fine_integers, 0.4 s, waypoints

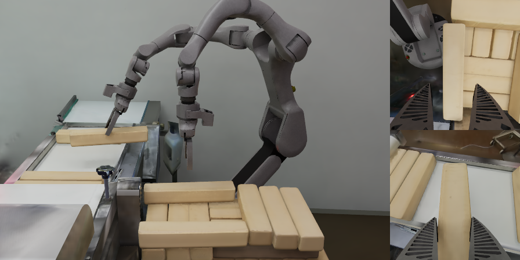R 696 -251 180, 46 -5 -89, -14 -99 -1, 75. L 466 234 186, 0 0 -100, 26 97 0, 97. Camera 977 1682 876, -33 -88 -34, -94 35 0
69554,-25121,18039,30217,-2119,7465,7542,46551,23360,18631,4097,31121,-36,9745

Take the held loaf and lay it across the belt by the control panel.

70350,-29870,15006,29566,-4542,7037,7078,46557,23351,18635,4086,31126,-37,9866
